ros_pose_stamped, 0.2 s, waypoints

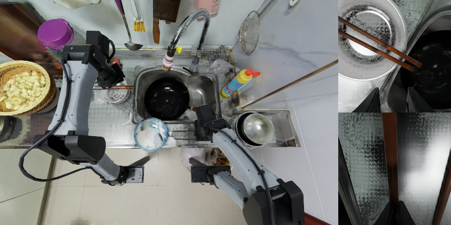R 222 -165 28, 6 3 -100, -100 0 -6, 6. L 437 235 180, 21 5 -98, 52 -85 7, 27. Camera 151 0 704, 25 -1 -97, 0 -100 1
right_pose: {position: {x: 0.2219, y: -0.1647, z: 0.0280}, orientation: {x: -0.709, y: 0.705, z: -0.012, w: 0.032}}
right_gripper: {position: 0.0056}
left_pose: {position: {x: 0.4367, y: 0.2351, z: 0.1801}, orientation: {x: 0.955, y: 0.274, z: 0.109, w: 0.007}}
left_gripper: {position: 0.0268}

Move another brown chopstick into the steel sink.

right_pose: {position: {x: 0.2229, y: -0.1636, z: 0.0151}, orientation: {x: -0.706, y: 0.708, z: -0.001, w: 0.002}}
right_gripper: {position: 0.0000}
left_pose: {position: {x: 0.4289, y: 0.2165, z: 0.1899}, orientation: {x: 0.970, y: 0.212, z: 0.116, w: 0.033}}
left_gripper: {position: 0.0280}
